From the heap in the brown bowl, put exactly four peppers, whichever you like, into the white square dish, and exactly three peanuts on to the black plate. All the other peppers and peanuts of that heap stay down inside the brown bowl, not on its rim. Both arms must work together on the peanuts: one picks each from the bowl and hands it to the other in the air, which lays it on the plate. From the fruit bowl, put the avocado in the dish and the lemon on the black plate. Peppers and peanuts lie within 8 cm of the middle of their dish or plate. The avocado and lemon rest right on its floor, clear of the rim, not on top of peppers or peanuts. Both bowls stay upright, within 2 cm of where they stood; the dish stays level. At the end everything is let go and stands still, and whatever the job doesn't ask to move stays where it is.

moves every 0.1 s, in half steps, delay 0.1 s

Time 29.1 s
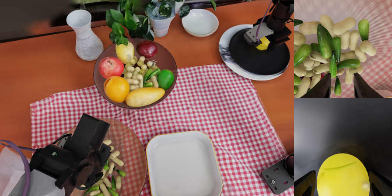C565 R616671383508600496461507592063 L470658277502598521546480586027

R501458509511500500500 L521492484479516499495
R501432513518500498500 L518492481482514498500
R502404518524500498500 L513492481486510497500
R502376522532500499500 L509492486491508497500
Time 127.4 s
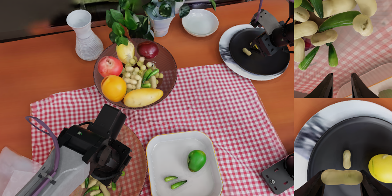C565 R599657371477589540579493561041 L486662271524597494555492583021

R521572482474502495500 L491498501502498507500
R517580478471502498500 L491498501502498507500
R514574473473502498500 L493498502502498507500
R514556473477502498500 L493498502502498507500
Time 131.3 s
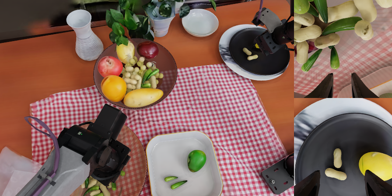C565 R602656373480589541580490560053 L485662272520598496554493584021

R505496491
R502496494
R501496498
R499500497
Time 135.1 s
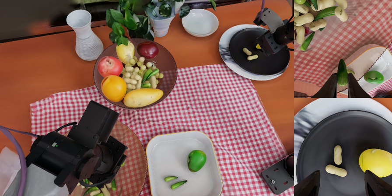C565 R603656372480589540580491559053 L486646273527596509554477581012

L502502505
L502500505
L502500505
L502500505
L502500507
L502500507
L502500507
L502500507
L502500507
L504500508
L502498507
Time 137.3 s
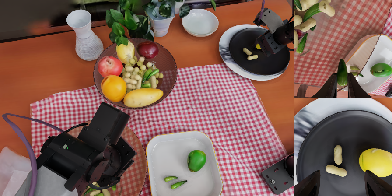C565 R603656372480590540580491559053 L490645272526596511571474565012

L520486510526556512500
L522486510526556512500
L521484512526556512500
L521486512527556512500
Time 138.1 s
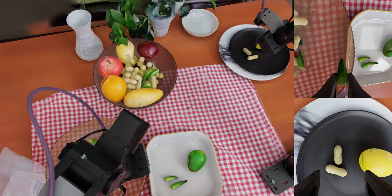C565 R603656372480590540580491559053 L497643271523596516596475515012

L529486519530558511500
L529488519530556511500
L529490519530556511500
L528492521530556511500
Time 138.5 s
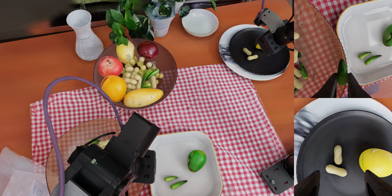C565 R603656372480590540580491559053 L500642271522596519597480486012

L530492522530556511500
L532492523532556512500
L535494521533556510500
L535494521533556510500
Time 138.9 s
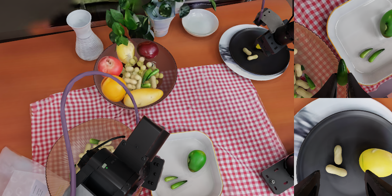C565 R603656372480590540580491559053 L503643271522595521592487463012

L533498521532556512500
L529506519529556513500
L530512517529556515500
L529516515529556515500
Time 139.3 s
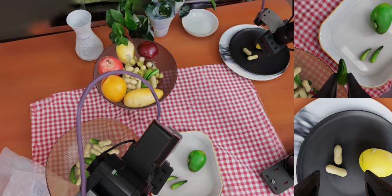C565 R603656372480590540580491559053 L508642272524593527577499436012

L529520513529556515500
L529522513529554515500
L530522516530554516500
L530522516530554516500
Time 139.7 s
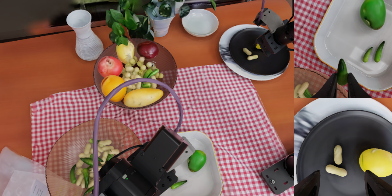C565 R603656372480590540580491559053 L511645272524592529560510421012

L530522516530554516500
L532522516529554515500
L532524516529554515500
L531528514529556515500
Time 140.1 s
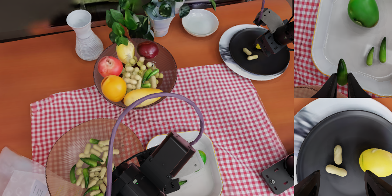C565 R603656372480590540580491559053 L515649272525591533537523410012

L530540511526556516500
L531550509523556517500
L523568506515544516500
L514580503506530517500
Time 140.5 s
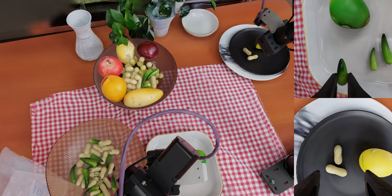C565 R603656372480590540580491559053 L519656272525591534507533406012

L506576502501520513500
L503558503501512509500
L503538503500508504500
L504520506
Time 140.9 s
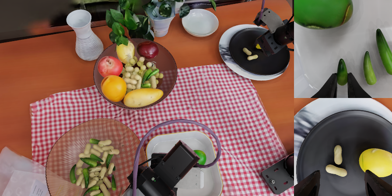C565 R603656372480590540580491559053 L519668271520593530495531405012

L504514506
L506510507503502499514
L506508507503502497514
L504506506503502497510
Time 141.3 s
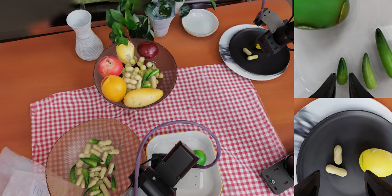C565 R603656372480590540580491559053 L518670271520594529494531405020

L504504506
L509478510508502495508
L512454513512502490508
L515410516519502484505
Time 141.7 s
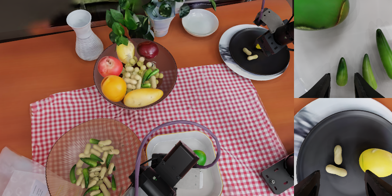C565 R603656372480590540580491559053 L519670271520594529494531405030

L520366520526502476500
L520372520524502477500
L516402514520502482500
L509448510512502490500
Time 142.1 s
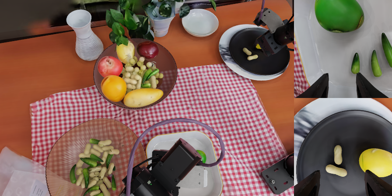C565 R603656372480590540580491559053 L520660273525590535496537407033

L508474507507502492500
L508476507507502494500
L508476507507502494500
L506476507507502494500
L506476507507502494500
L508476507507502494500
L508476507507502494500
L506476507507502494500
L508476507507502494500
L506476507507502494500
L504474506505496491495
L500470504503492491495
L490464503499478487492
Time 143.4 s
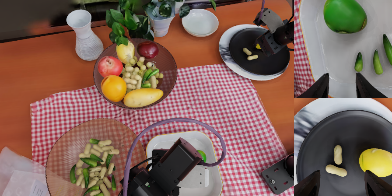C565 R603656372480590540580491559053 L520657273527589536496539408032

L483458500495466483492
L477452498492456480494
L474444495491452479500
L470442495489448479500
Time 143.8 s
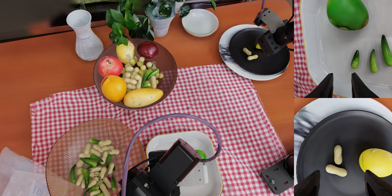C565 R603656372480590540580491559053 L519655272525590536510534407021

L465446496487446478500
L462446499487444478500
L464446499487444478500
L465446498489444479500
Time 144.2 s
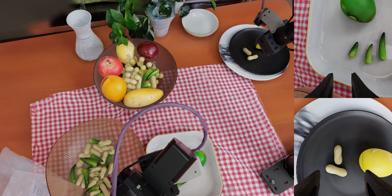C565 R603656372480590540580491559053 L515652270522591534532526409021

L469446497489444477500
L471448498489444477500
L470448500489444477500
L468454499489442477500
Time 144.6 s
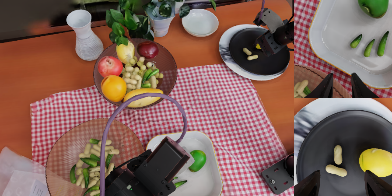C565 R603656372480590540580491559053 L509649269518593531558515420021

L468456499491442478500
L469456497491444478500
L470460495491444478500
L468468495491444479500
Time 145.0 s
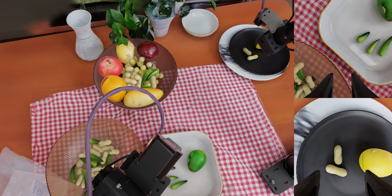C565 R603656372480590540580491559053 L505646268516594530578507438021

L467476492490444481500
L466482489488444481500
L466484489490442481500
L466484489490442481500
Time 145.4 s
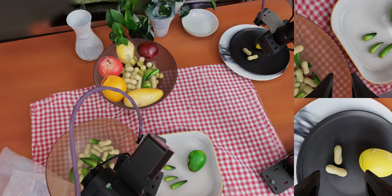C565 R603656372480590540580491559053 L500646267514595528592498460021

L467484492490442481500
L467488492492442482500
L465490491491442484500
L466492489491444484500
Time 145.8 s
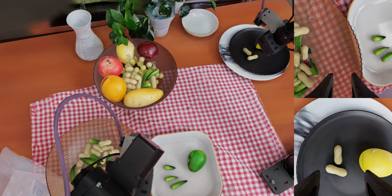C565 R603656372480590540580491559053 L495647266512596525599492487021

L467492492491444484500
L467492492491444484500
L467492492491442484500
L467494490491442484500
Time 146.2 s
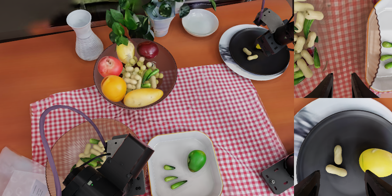C565 R603656372480590540580491559053 L490649265510597521598487514021

L466498488491442484500
L466506488490444488500
L468512488487444489500
L476518491488456493500
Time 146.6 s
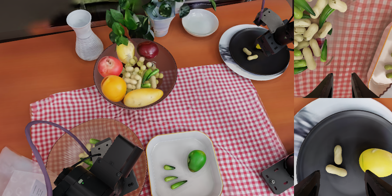C565 R603656372480590540580491559053 L486651263508598517592486537021

L482524491489470496500
L486530491489480500500
L488536491490486503500
L488534491490490503500
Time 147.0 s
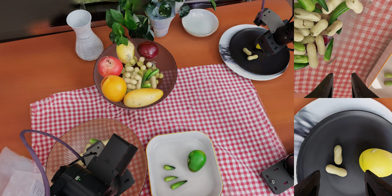C565 R603656372480590540580491559053 L484654262507599514583486553021

L488530493493492502500
L489524496493492502500
L491524497493492502500
L491526497493492502500
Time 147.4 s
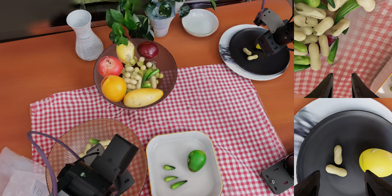C565 R603656372480590540580491559053 L483658261506599510582490556021

L492520497496494500500
L492512499
L494508500
L492508499
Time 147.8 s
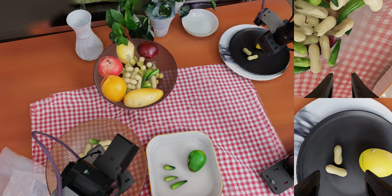C565 R603656372480590540580491559053 L482660261504600508581492558021

L492508499
L492508497
L492508497
L492508497
L494508498
L492508497
L494506498
L496504500
L496504500
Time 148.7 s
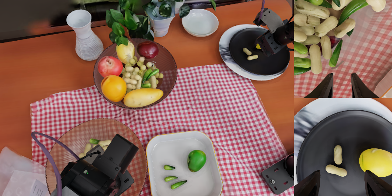C565 R603656372480590540580491559053 L482661261504600508581492558021

L496504500
L496504500
L496504499
L496504499
L496502499
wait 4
L493518495495498502500
L490534492491500507500
L491544490488500508500
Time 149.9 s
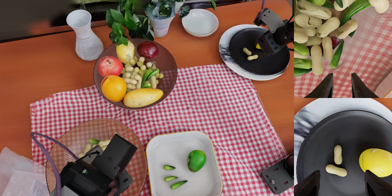C565 R603656372480590540580491559053 L481662261504600507580493559021

L492548488486500508500
L493538491489500507500
L495528492492500505500
L496518494494500504500
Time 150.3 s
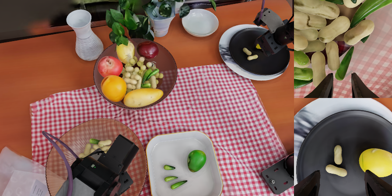C565 R603656372480590540580491559053 L480669259500600500580500560021

L497512497
L499506497
L499504497
hold
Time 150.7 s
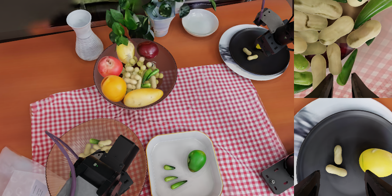C565 R603656372480590540580491559053 L480670259499600499580502560021

L499504497
L499504497499500502495
L499502497499500502495
L500498500500502500492
L500492500503502499493
L502492501503502499494
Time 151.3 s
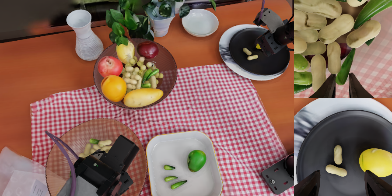C565 R603656372480590540580491559053 L480670259499600499580501560015

L499492502503502499494
L499490502503502499495
L501490503503502499506
L504470506508502496500
